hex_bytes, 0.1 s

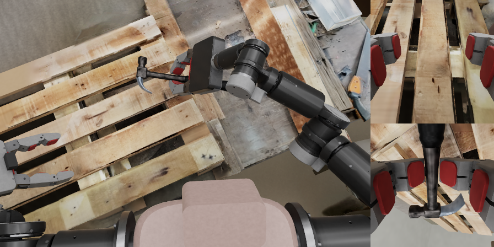R -47 1019 490, -48 84 24, -13 20 -97, 15. L -375 980 215, 70 64 32, 40 2 -92, 106. Camera 1213, -1 95 31, 100 1 0

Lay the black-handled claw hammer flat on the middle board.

79483A8577E37C973DDE2800800800800800800000
